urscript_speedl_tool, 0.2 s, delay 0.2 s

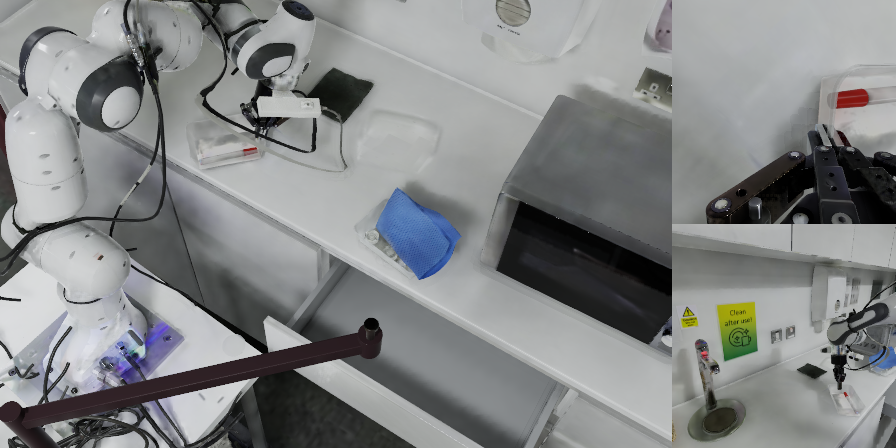R -172 1245 1105, -29 95 -10, -92 -31 -25, 3. Camera 1278, 0 82 57, 100 0 0

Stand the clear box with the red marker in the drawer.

speedl(in_tool([0.018, 0.052, -0.151, 0.00, 0.00, 0.02]), a=5)
rq_move(255)
